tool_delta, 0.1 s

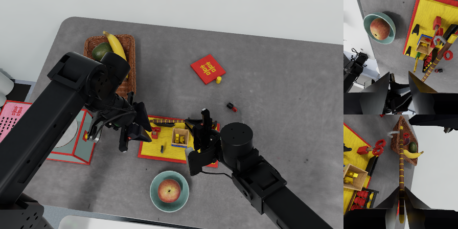R 50 570 211, -56 48 67, -15 -86 49, 7. L -58 543 171, 55 80 -24, 0 29 96, 29. Camera 765, 0 92 38, 100 0 0

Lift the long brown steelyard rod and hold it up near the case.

R523494488497507487493 L500500500500500500501
